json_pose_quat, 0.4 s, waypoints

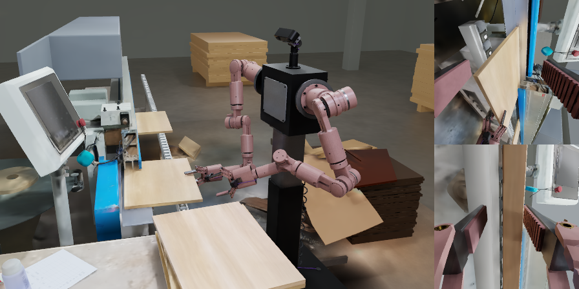R 415 -214 26, 100 0 -1, 1 1 100, 44. L 397 140 132, 82 -44 -37, 33 -17 93, 80. Camera 935 1679 923, -32 -88 -34, -94 34 0
{"right": {"position": [0.415, -0.214, 0.026], "rotation": [0.500, 0.498, 0.507, 0.495], "gripper": 0.044}, "left": {"position": [0.397, 0.140, 0.132], "rotation": [0.482, 0.709, 0.427, 0.287], "gripper": 0.080}}

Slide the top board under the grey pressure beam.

{"right": {"position": [0.415, -0.206, 0.029], "rotation": [0.495, 0.498, 0.506, 0.501], "gripper": 0.000}, "left": {"gripper": 0.081}}
